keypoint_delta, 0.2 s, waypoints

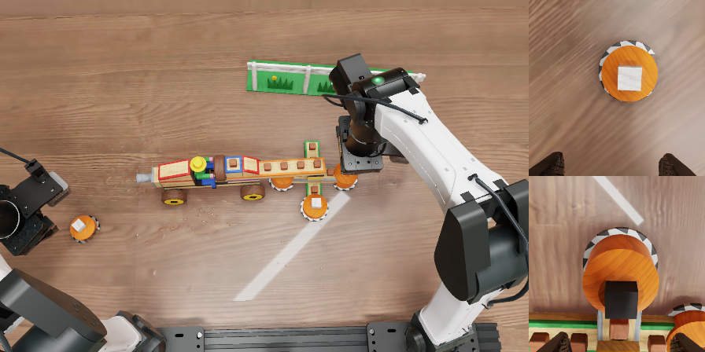R 165 794 310, 1 100 0, 4 0 -100, 44. L -390 771 185, 13 97 19, 74 3 -67, 44. Camera 903, 0 94 33, 100 0 0

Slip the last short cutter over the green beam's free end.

R500500500500500505501500496 L508513498512498496506501503
